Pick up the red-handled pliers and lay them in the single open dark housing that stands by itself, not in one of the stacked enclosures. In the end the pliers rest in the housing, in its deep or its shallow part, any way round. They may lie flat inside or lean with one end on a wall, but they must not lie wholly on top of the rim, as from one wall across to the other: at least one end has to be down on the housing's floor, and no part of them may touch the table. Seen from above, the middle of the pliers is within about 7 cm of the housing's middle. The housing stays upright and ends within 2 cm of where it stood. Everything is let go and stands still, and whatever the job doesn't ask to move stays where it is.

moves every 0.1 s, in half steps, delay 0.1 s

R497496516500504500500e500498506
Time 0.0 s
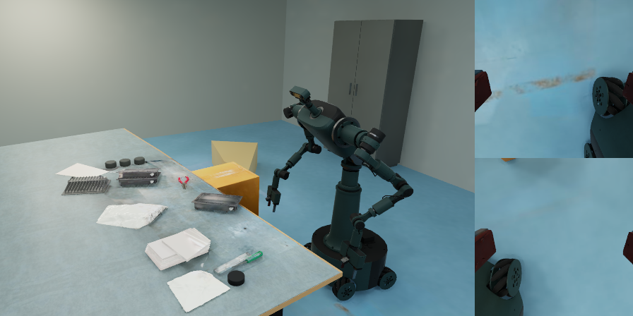C519 R562808834488599496472500596086e629698863 L649806649488599497465499594086e713689667

R487488555503516499500e496494524 L494500498
R472472607508532496500e488490547 L494500498
R455450654510546497500e482482570 L496500499
R441420683510554501500e477470590
R430388696509560503500e473458603
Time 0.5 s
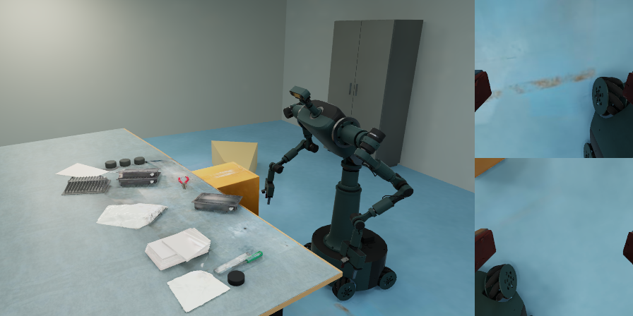C519 R555799859490599504497496600086e625695874 L649806650488599497465499594086e713689667

R421354693506562506500e466444611
R412320675504560512500e461430613
R411292647501556515500e456416610
R416270615499548516500e451406604
R425258576499538516500e450396595
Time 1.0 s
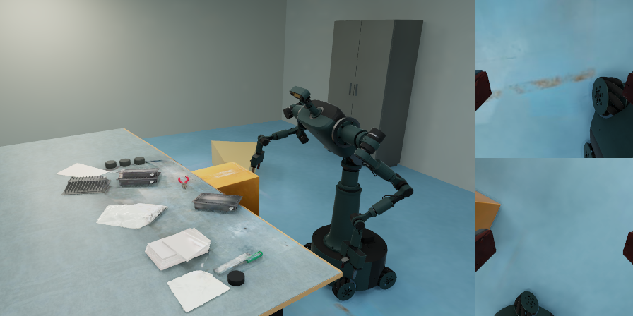C519 R534754902487598513550495586086e616677902 L649806650488599497465499594086e713689667

R440258539500528517500e448390582
R459270507501518515500e451388568
R478292484502510511500e454390554
R495318471506504508500e457398540
R507350467508500507500e465410528
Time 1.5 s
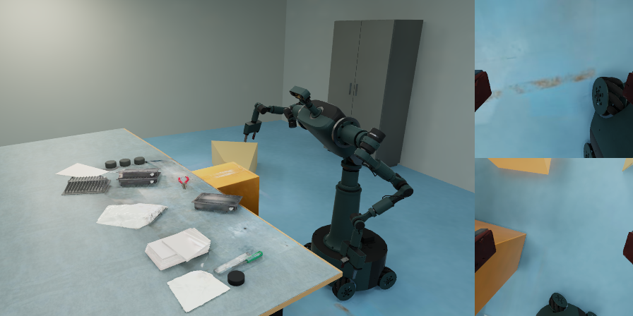C519 R523695907478596517567502574086e603650920 L649806650488599497465499594086e713689667

R513384469509498505500e473426518
R513420475507498505500e480446510
R507454486e488468504
R501484496e495488502
hold
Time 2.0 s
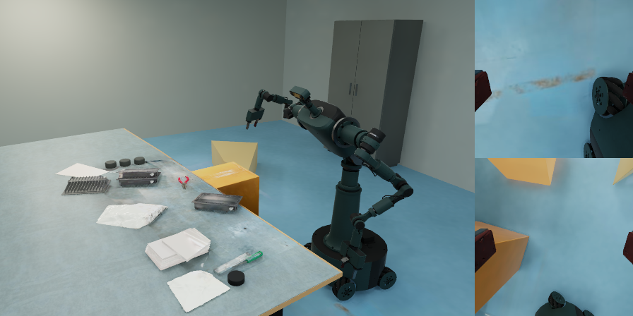C519 R526672901475594522565500576086e597635924 L649806650488599497465499594086e713689667

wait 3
B505501503
B510502506
B514504509
B517505510
B518505512
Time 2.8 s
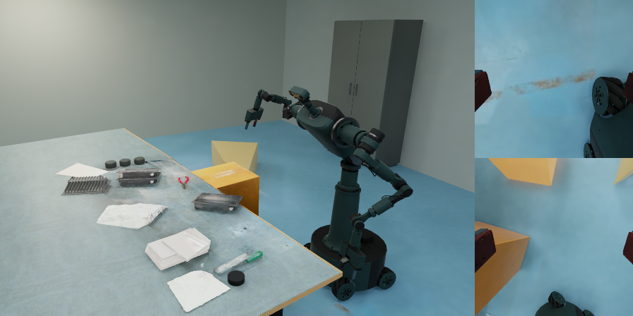C519 R523672899475594522565500576086e595635923 L648806648488599497464499593086e712689666

B518505512
B518505512
B518506512
B518506512
B518506512
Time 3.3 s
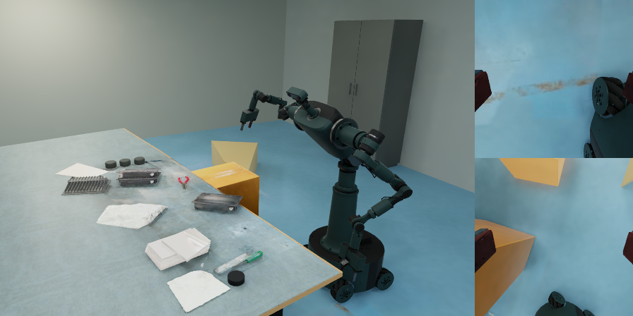C519 R514672890474594521563500578086e585635916 L646806644488599496461499592086e710689663

B518505513
B518505512
B518505513
B518505513
B518506512
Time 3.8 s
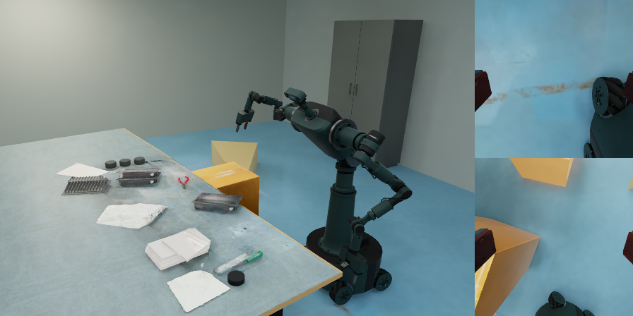C519 R506672881473594520560500580086e576635910 L645806639488599496459499591086e709689661

B518506512
B518506512
B518505512
B518505513
B518505513
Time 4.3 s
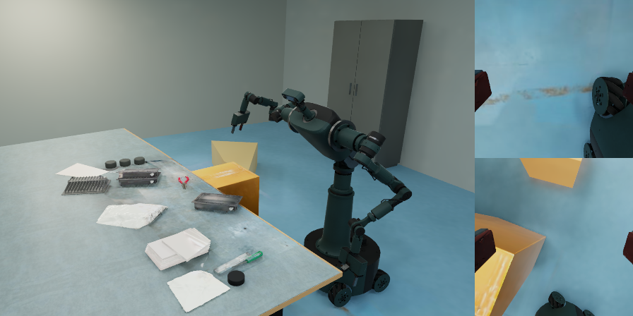C519 R498672872473594519558500582086e566635902 L644806634489599495456499590086e707689658

B518505512
B518506512
B518506512
B518506512
B518505512
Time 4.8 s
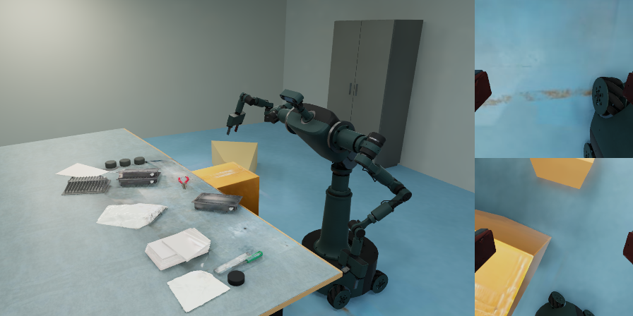C519 R490672863472594519555500583086e557635895 L644806629489599495453499588086e705689655

B518505513
B518505513
B518505512
B518505512
B518505512
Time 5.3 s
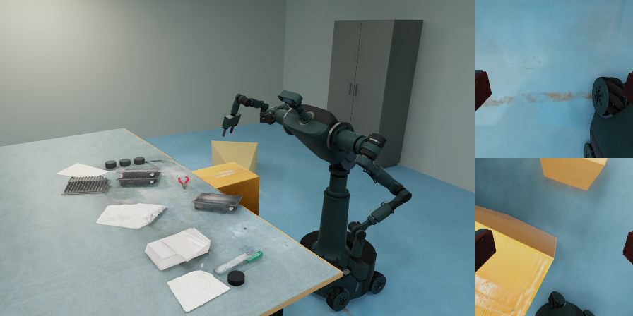C519 R482672853471594518553500585086e549635888 L643806625489599495450499587086e704689652

B518506513
B518506512
B518506512
B518505513
B518505513
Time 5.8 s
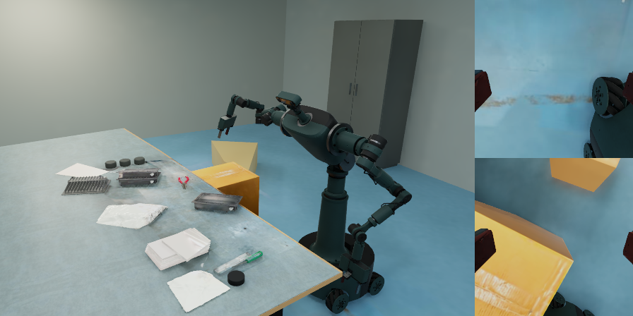C519 R474672843471594517550500586086e540635880 L642806620489599494448499585086e703689649

B518505512
B518505512
B518505512
B518505512
B518506512
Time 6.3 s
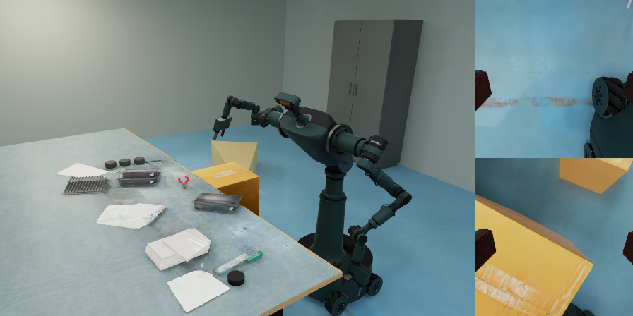C519 R467672833470594516547500588086e532635872 L642806615489599494445499584086e701689646

B518506512
B518506512
B518505513
B518505513
B513504509
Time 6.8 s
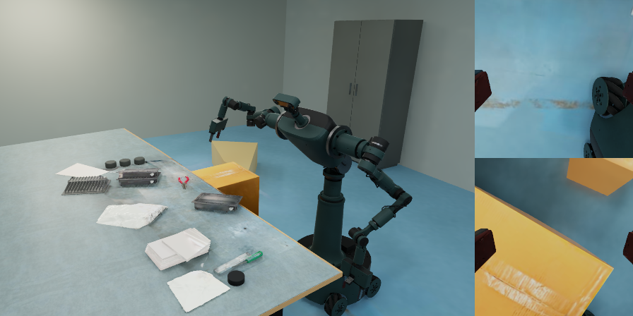C519 R460672823470594515545500589086e524635864 L642806610489599494443499582086e700689643

B508503505
hold
hold
hold
hold
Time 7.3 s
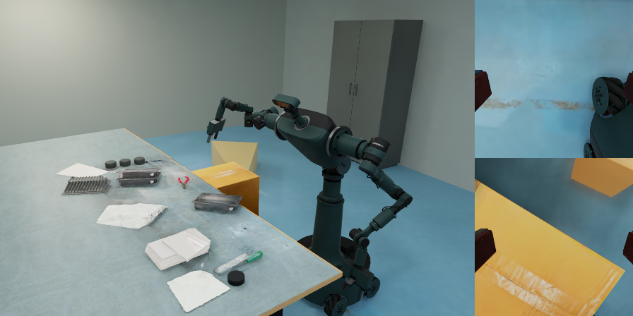C519 R458672818470594515543500590086e520634860 L642806608489599494441499581086e700689642

hold
R499498502501500498500e496490499
R495496504502504497500e490474500
R487490505505510496500e482454498
R477486509507514493500e472434495
R471480507508518491500e463416487
R464476502508522491500e454402478
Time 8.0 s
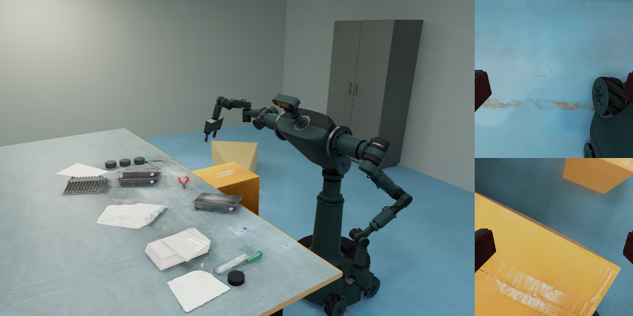C519 R454669820475595520551495586086e515623858 L642806608489599494441499581086e700689642

R456472494507524493500e446392466
R448468481509526494500e437386447
R442470465509528494500e426386428
R435472446508530498500e421392407
R431474424505530503500e417402391
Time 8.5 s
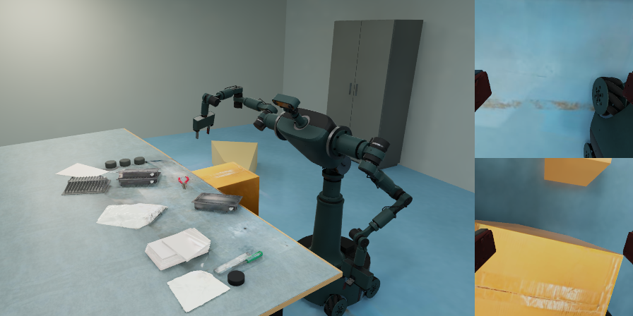C519 R441662815487594532571486569086e500596845 L642806608489599494442499581086e700689642

R429488398504530505500e415418372
R431500378501528506500e415434355
R437512358498524506500e421454345
R445526342496524507500e428474340
R459542329494522505500e436494338
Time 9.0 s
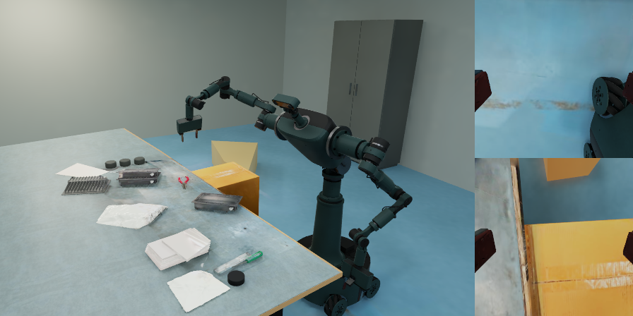C519 R424662785491593535588491547086e480579811 L642806608489599494442499581086e700689642

R473552322492520504500e450510343
R488560322489516505500e463522352
R502564330486514503500e476528365
R514564345487514501500e485534381
R522558365488512499500e492536398
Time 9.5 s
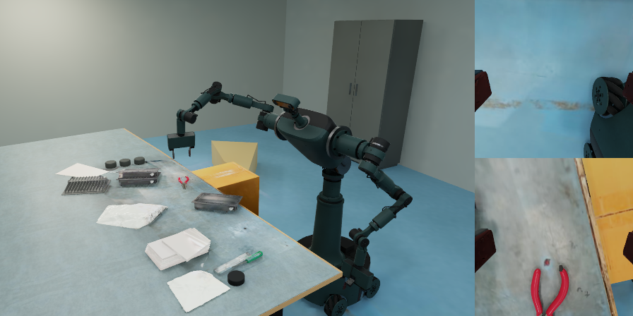C519 R419676741493596527595499531086e469581774 L642806608489599494441499581086e700689642

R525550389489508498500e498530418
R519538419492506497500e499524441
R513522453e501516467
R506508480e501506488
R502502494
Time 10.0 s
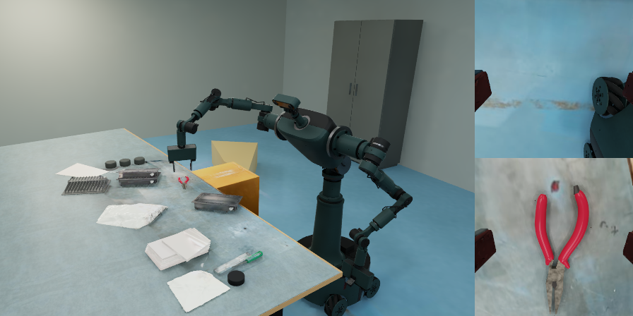C519 R423685719495598521597500525086e468588757 L642806608489599494441499581086e700689642

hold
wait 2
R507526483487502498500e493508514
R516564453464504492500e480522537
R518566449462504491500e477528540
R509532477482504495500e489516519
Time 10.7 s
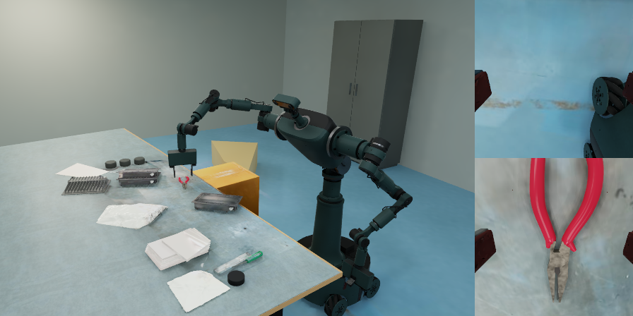C519 R425693712498600506597500523086e466590760 L642806608489599494441499581086e700689642

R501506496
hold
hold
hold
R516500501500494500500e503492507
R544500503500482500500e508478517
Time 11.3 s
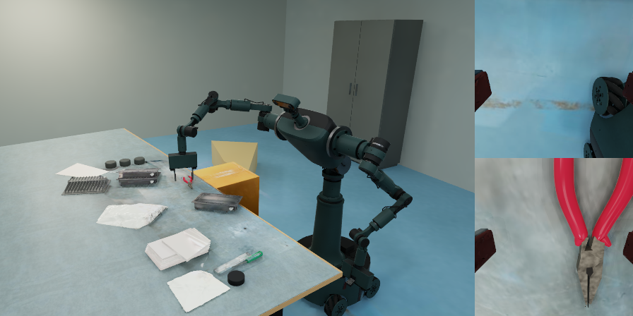C519 R426696711500600501597500523086e465592763 L642806608489599494441499581086e700689642

R550500505500480500500e509476518
R527500504500490500500e505488511
R506500502
hold
hold
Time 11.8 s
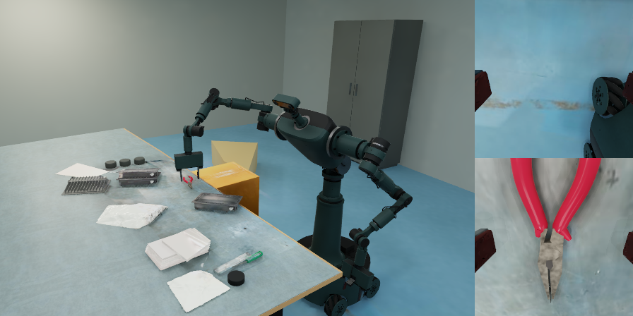C519 R434696711501600501595499532086e466589765 L642806608489599494441499581086e700689642

hold
R496506502500500500476
R492514504500498500476
R496518502500498500489
R499518502
R500516500
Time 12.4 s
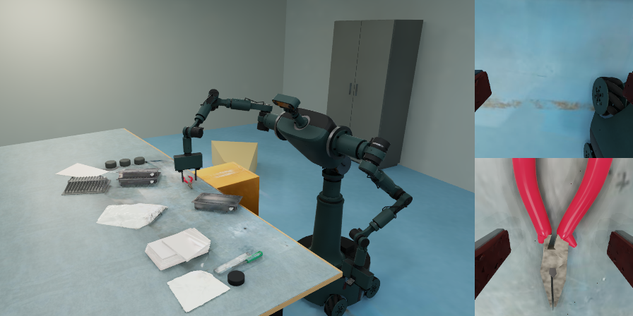C519 R433698711501600500594499533065e465590765 L642806608489599494441499581086e700689642

R500514500
R500510500
R500508500
R500506500
hold
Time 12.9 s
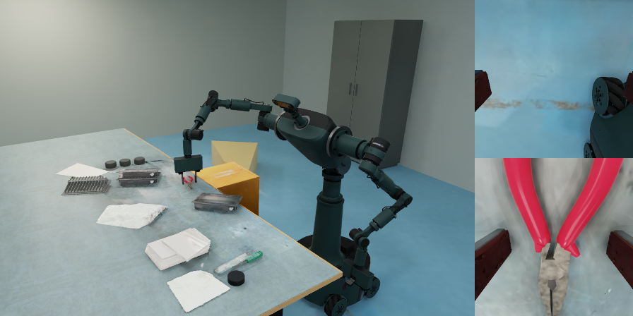C519 R433701711501600500594499533064e465591764 L642806608489599494441499581086e700689642

R500500500500502500460
R500500500500502500460
R500500500500500500460
R500500500500500500464
R500500500500500500464
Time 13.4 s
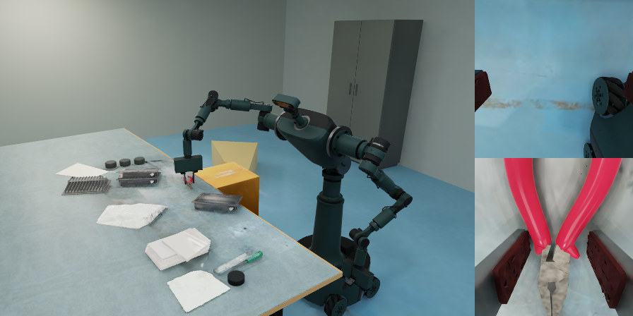C519 R433701711501600501595499532037e465591764 L642806608489599494441499581086e700689642

R499500502500500500464
R499496502
R500490500
R500480500
R500474500
R500478500
